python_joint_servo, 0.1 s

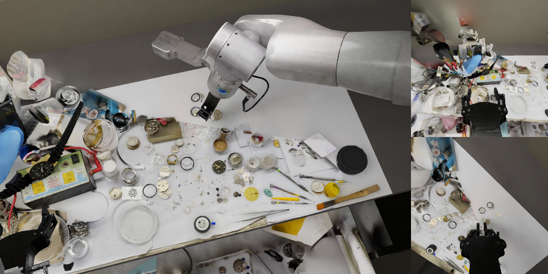R joints 86 15 -109 -56 117 56 -18, 557 -84 58, 18 10 -98, 49 -87 0, 13. L joints 10 39 -10 -124 -50 58 12, 460 311 159, 81 -10 -58, -14 -99 -2, 70. Camera 194 105 847, 36 -18 -92, -45 -90 0
right.servo_j([1.493, 0.256, -1.906, -0.972, 2.048, 0.983, -0.309])
right.gripper.move(0.013)
left.servo_j([0.181, 0.685, -0.180, -2.172, -0.877, 1.007, 0.201])
left.gripper.move(0.070)

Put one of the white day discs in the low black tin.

right.servo_j([1.495, 0.260, -1.909, -0.979, 2.051, 0.979, -0.312])
right.gripper.move(0.000)
